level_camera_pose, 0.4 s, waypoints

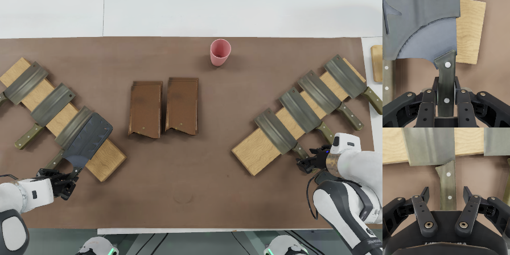R 435 809 -14, -8 99 10, 84 1 55, 64. L -422 748 -89, 16 98 13, 81 -6 -58, 24. Camera 860, 0 99 12, 100 0 0
R609702247492599510584501555064 L395687228516598513581494442024

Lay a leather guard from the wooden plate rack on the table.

R609705248492599511584501555063 L379688219513598512573498432000
